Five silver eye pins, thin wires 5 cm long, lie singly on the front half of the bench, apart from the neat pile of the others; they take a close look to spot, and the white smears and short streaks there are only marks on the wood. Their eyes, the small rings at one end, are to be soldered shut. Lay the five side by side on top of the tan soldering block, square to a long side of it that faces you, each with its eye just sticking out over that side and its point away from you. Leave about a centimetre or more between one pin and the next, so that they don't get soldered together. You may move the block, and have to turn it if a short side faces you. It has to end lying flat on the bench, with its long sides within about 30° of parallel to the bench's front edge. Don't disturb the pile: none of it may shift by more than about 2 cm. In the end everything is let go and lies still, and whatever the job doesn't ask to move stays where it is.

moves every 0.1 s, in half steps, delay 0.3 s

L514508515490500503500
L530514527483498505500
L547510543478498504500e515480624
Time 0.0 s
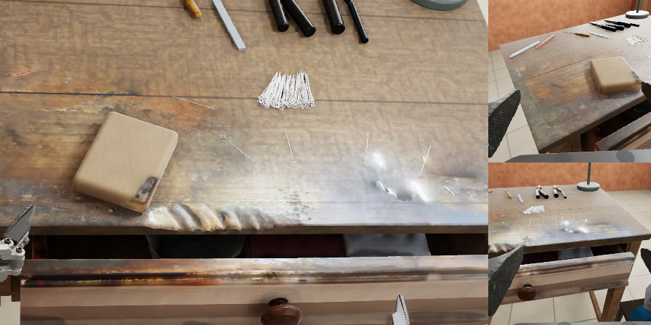C547 R575676379504525597600499496101e608690227 L472679400531526591594502467100e387691274

L557516549472500505500e488428661
L551516559473498514500
L556518559471498514500
L563520564468498513500e542402654
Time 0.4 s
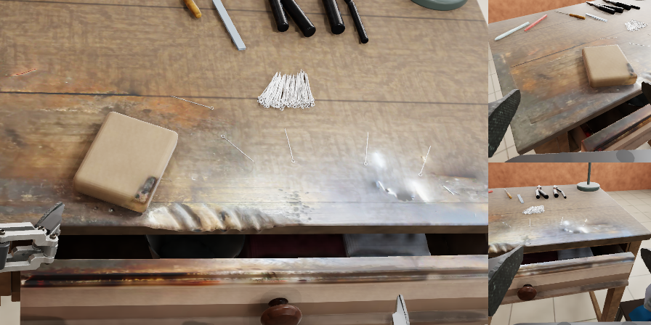C547 R575676379504525597600499496101e608690227 L480684407529544585595499468100e392688292

L563518572468496513500
L559516571468496513500
L555520564470496512500e573394607
L533512553480496510500
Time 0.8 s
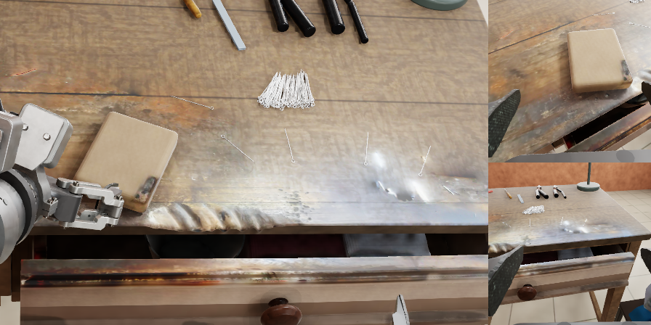C547 R575676379504525597600499496101e608690227 L494691419523568569595498470100e399668323

L519508540486496508500
L507506519493496504500e521464523
L501498510
hold
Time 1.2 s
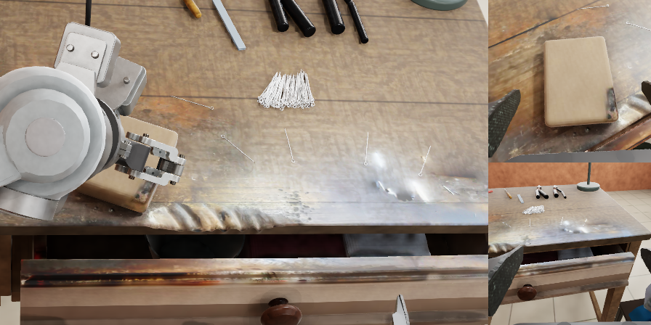C547 R575676379504525597600499496101e608690227 L502694427518579559596499472100e409656337

hold
hold
hold
L499514513
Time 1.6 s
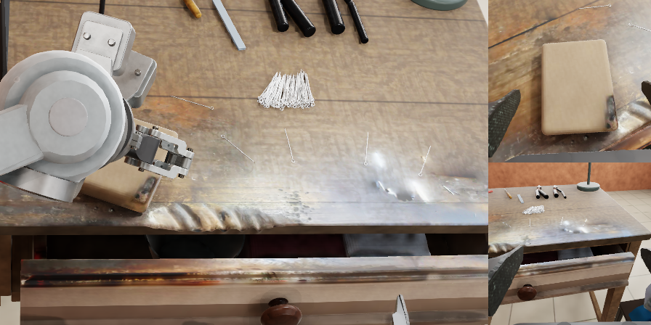C547 R575676379504525597600499496101e608690227 L502694428517579559596500473100e411653339

L504528522
L504538522e506480509
L506540515e503470512
L497522511
L496518507
L499518504e500474506
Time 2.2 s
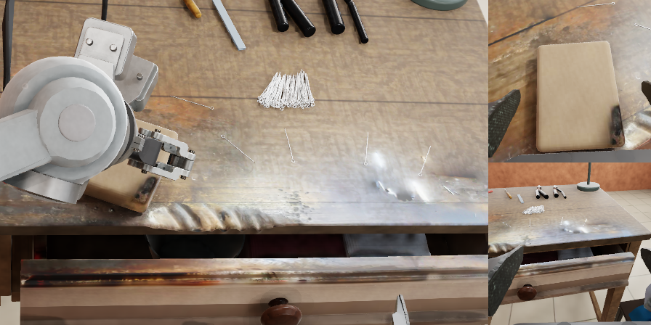C547 R575676379504525597600499496101e608690227 L503700431518579559596499473100e411651340

L501520502e498466509
L495514504
L497508503501500502471
L499504502501500502471e502472506
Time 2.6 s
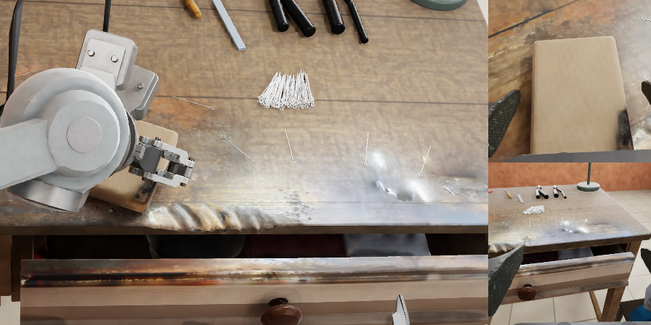C547 R575676379504525597600499496101e608690227 L503704432517579559596499473100e411647341

L501500502500500500479e500464508
L497496503501500502493
L497496503501500502492
L498498501500500500492
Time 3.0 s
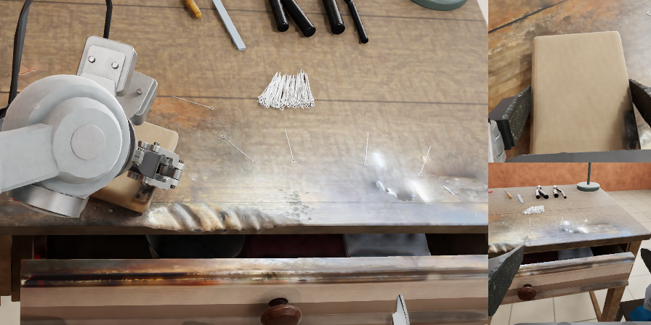C547 R575676379504525597600499496101e608690227 L503705432517579559596500473080e411643342

L500488500e499468504
L500480500e500458506
L501480502
L502490501
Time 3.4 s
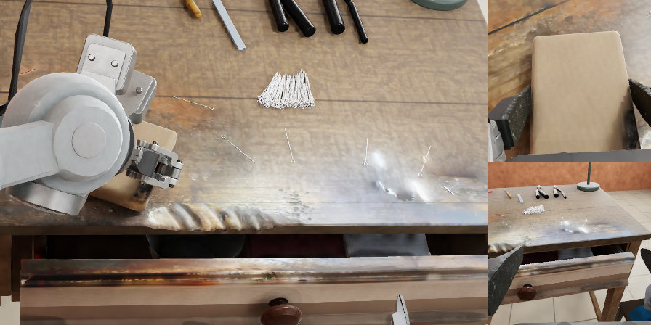C547 R575676379504525597600499496101e608690227 L503705432517579558596499473080e411640342

hold
hold
hold
hold
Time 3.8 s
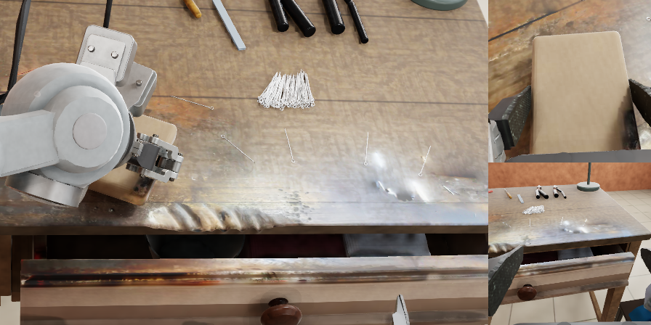C547 R575676379504525597600499496101e608690227 L503703433517579559596500473080e410636343

hold
L504492499500514500490
L506488498500526500490
L500490500501542502490
L503498497501556502490e465452485
L498502499500558500490e474444488
L488500503501558502490
L488502503501558502490
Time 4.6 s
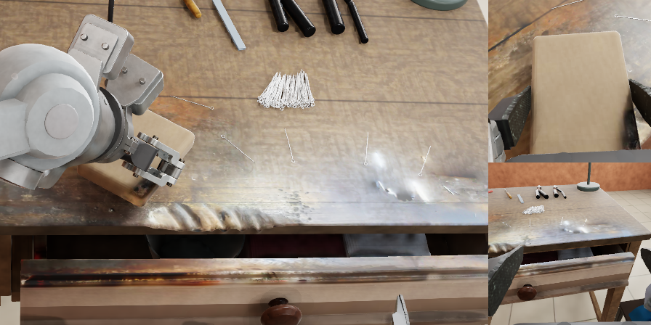C547 R575676379504525597600499496101e608690227 L507701431535579550583499444080e406632341

L491502505501556502490
L496502507501556502490e548458522
L500502506501558502490e568468529
L491502511502552506490
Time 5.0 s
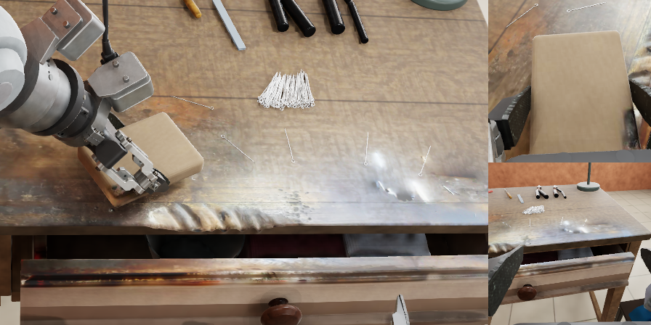C547 R575676379504525597600499496101e608690227 L508701428556578527544499410080e408623342

L489502513501546504490
L494508514502532501490
L494518514501520502490
L494520508498510501490
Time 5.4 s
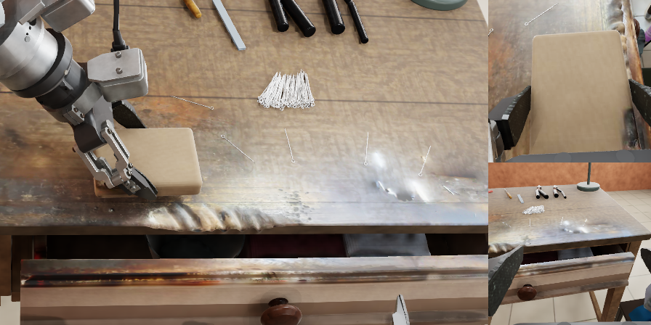C547 R575676379504525597600499496101e608690227 L509700427562579505509499400080e418620346

L496518507
L495514504
L498510501
L501504502500500500522
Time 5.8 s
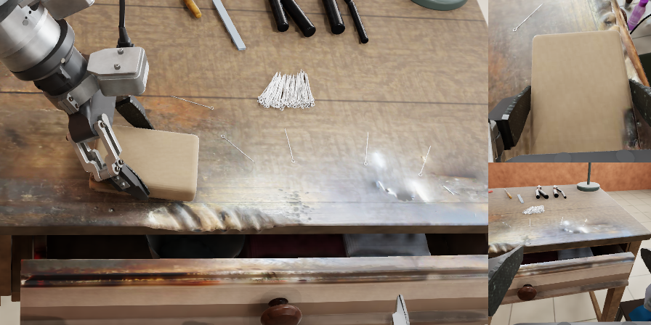C547 R575676379504525597600499496101e608690227 L509703429561579499499500400080e426623349

L501502502500500500522
L500502500500498500517
L499502498500498500506
L498488499
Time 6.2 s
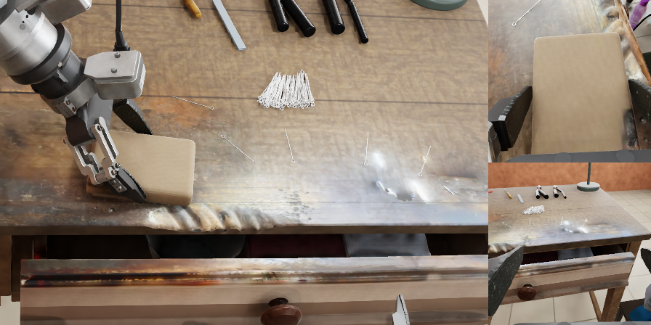C547 R575676379504525597600499496101e608690227 L509704429561579499499500400095e426624349

L498474501
L499452502
L498440501
L499458502
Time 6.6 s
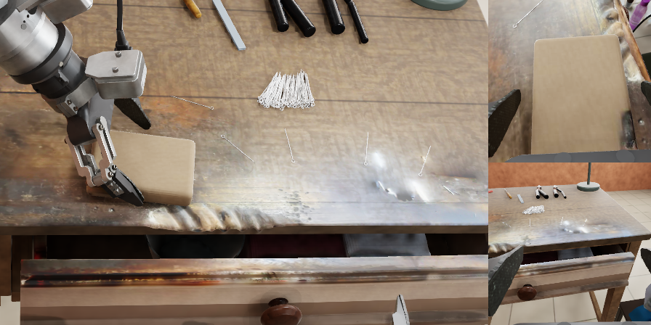C547 R575676379504525597600499496101e608690227 L509701429561579500500500400100e426622348

L500486500
L499504498
L498504499
L498504499
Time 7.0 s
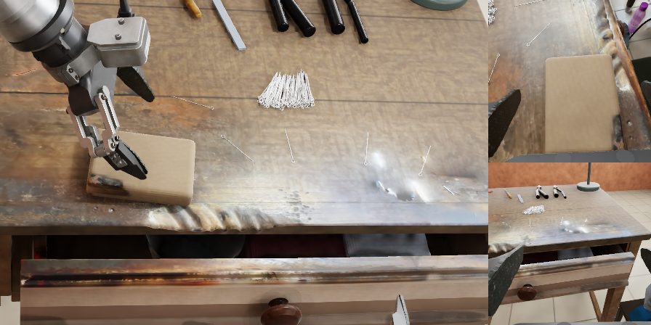C547 R575676379504525597600499496101e608690227 L509694429562579500500500400100e425619348

L498504499
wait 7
L492496494505496505500
L484494486510492508500
R490508525494498500460e528482542 L470484465518488514500
R478518549487496499460e532484580 L460480451524482518500
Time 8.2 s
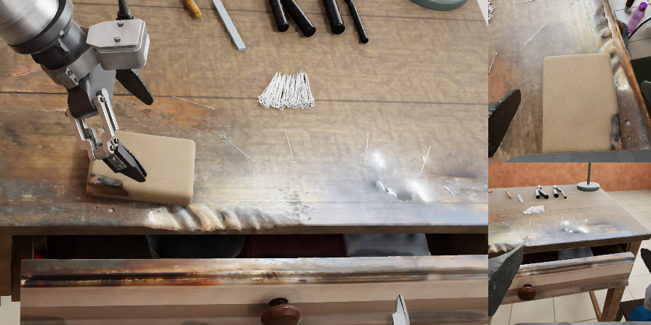C547 R575676379504525597600499496101e609689229 L507694429560580504503502400100e419616345

R469526583480494495460 L457474433528480519500
R458534605474492497460 L457474425532478520500
R455530616473492499460e525450667 L454476421534478520500
R459530617472492497473e541406665 L458474420534480518500
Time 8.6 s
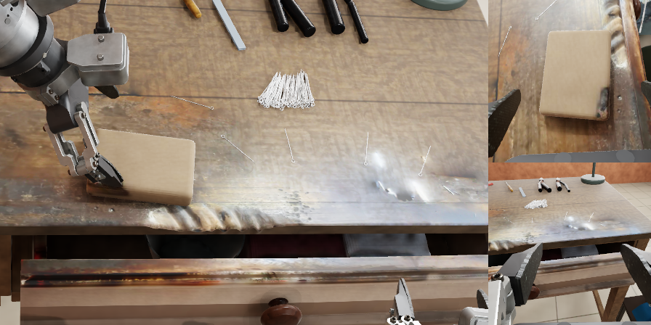C547 R571680388502534594600497499060e612686242 L498691424548584526517519403100e404610337

R466530617473492493488 L462476428533480514500e461448446
R464530620474492495500 L461480434532482512500e484424455
R464534618474492495500 L458486443528484513500
R468534619474492495500 L464490450524486510500
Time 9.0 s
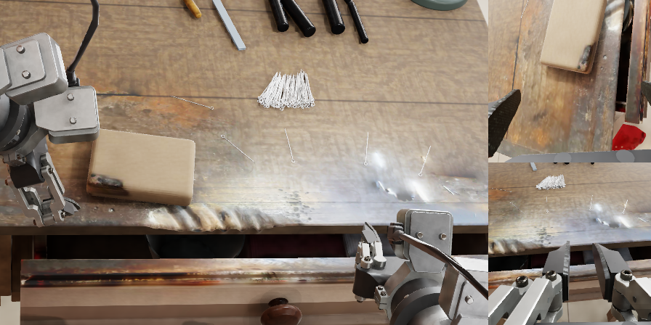C547 R560688410496552585600498506022e614675273 L487686412530578554532545417100e389604326

R475532606476492496500e464380618 L478494465516490506500e501474487
R485528595478494496500e453386600 L487498475512494505500e511470493
R501520570486498495500 L493496489507498502500
R504510551491498496500 L500502492
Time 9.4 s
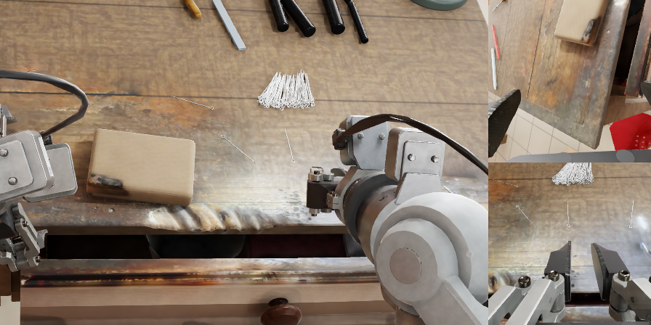C547 R549695432489568573599500515021e609656298 L479683404518569570537561430100e387596320

R506508523e483466521 Le514474498
R509500510 Le514474498
R505500503 L499496502
hold
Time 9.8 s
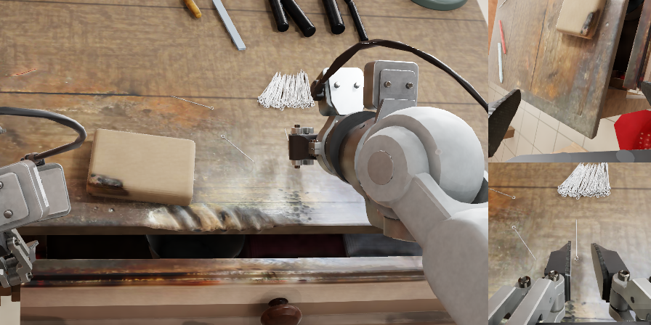C547 R547698442488573567598500518021e603644310 L479683402517567572538563432100e388593319

hold
hold
hold
R497502505500500500491
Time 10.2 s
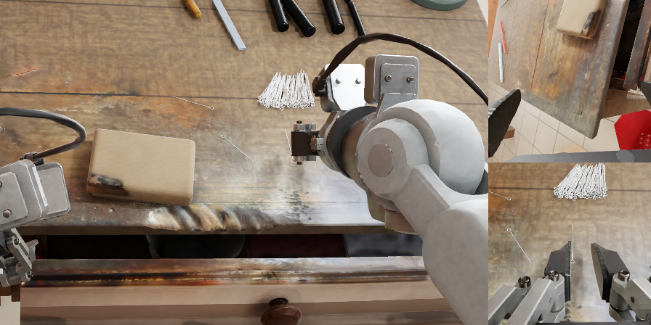C547 R548698442489574567598499517021e602642311 L478683402516567572537564433100e389591319

R494506508500500500491
R492510510500500500494
R494510510e494468510
R496512509e495458512
R501508510
R496508509
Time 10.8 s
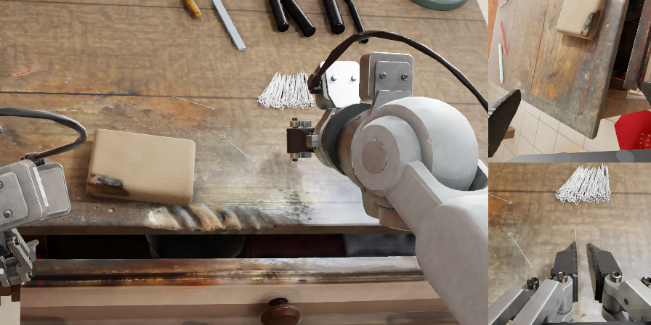C547 R546700444488573567598501517013e600640312 L478683402517567572537564433100e389590319

R494508508
R497510505e494470508
R502514501e497464505
R508510500
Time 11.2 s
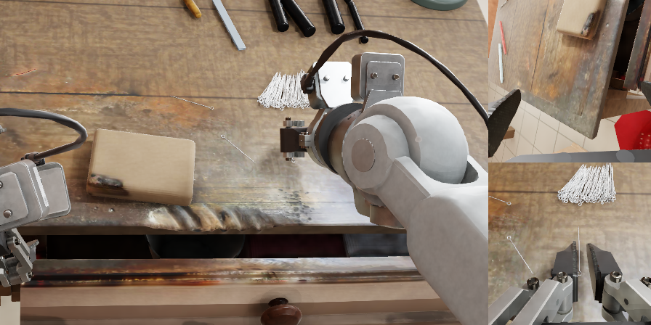C547 R545701446488573567598500517013e599636314 L478683402517567572537564433100e389590319

R504506499
R498506499
R498506499e497476503
R498508499e495472505
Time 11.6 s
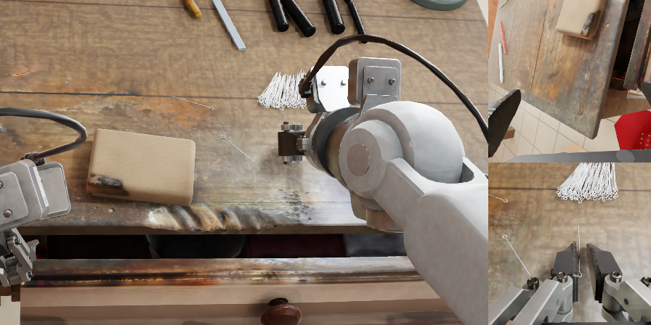C547 R546703446489573567598499517013e598632315 L478683402517567572537564433100e389590319

R504506501
R502506501
R500506500
R499508498e495482504
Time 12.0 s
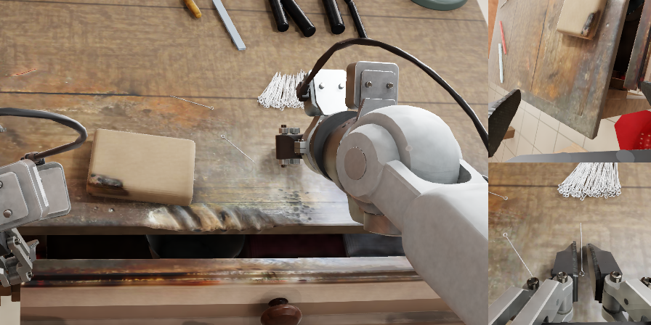C547 R546704446488573567598500517013e598629315 L478683402517567572537564433100e389590319

R499510498e495478504
R501510498
R501512496
R501514496
